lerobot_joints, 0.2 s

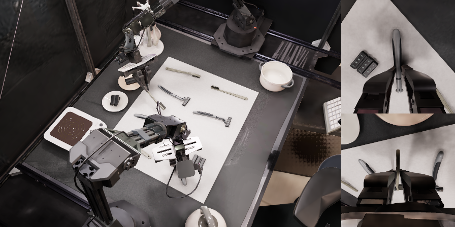R joints -36 32 -6 31 68 60, 192 -24 52, -41 27 -87, -33 -93 -13, 3. L joints -7 4 39 -4 47 128, -50 179 28, -6 3 -100, 71 70 -2, 9. Camera -244 589 989, 27 -49 -83, -88 -48 0
{"right_j1.pos": -36.1, "right_j2.pos": 32.0, "right_j3.pos": -5.8, "right_j4.pos": 30.5, "right_j5.pos": 68.3, "right_j6.pos": 59.7, "right_grip.pos": 6, "left_j1.pos": -7.4, "left_j2.pos": 4.3, "left_j3.pos": 39.5, "left_j4.pos": -4.2, "left_j5.pos": 46.6, "left_j6.pos": 128.4, "left_grip.pos": 16}

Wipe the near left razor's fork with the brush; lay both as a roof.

{"right_j1.pos": -36.1, "right_j2.pos": 32.0, "right_j3.pos": -5.8, "right_j4.pos": 30.5, "right_j5.pos": 68.2, "right_j6.pos": 59.6, "right_grip.pos": 0, "left_j1.pos": -7.1, "left_j2.pos": 5.9, "left_j3.pos": 38.7, "left_j4.pos": -4.3, "left_j5.pos": 46.8, "left_j6.pos": 128.6, "left_grip.pos": 0}
